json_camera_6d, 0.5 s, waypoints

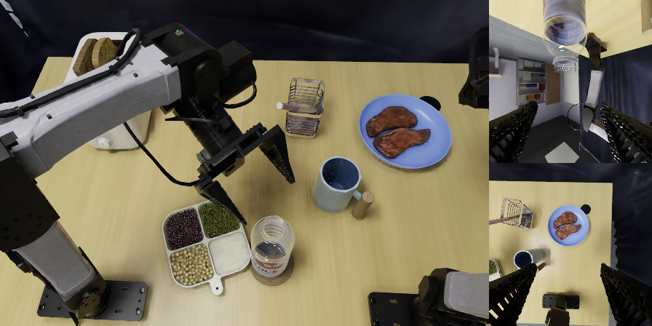R 381 -100 521, 2 8 100, 100 3 -2, 94. L 29 47 494, 59 80 5, 76 -58 27, 93. Camera 713, -2 -50 -87
{"right": {"position": [0.381, -0.100, 0.521], "rotation": [0.030, -0.996, 0.083, 0.999, 0.028, -0.025], "gripper": 0.094}, "left": {"position": [0.029, 0.047, 0.494], "rotation": [-0.249, 0.124, 0.960, 0.764, -0.584, 0.274], "gripper": 0.093}}

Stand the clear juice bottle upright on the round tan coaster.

{"right": {"position": [0.381, -0.100, 0.521], "rotation": [0.030, -0.996, 0.083, 0.999, 0.028, -0.024], "gripper": 0.094}, "left": {"position": [0.026, 0.051, 0.501], "rotation": [-0.301, 0.157, 0.941, 0.763, -0.552, 0.336], "gripper": 0.094}}
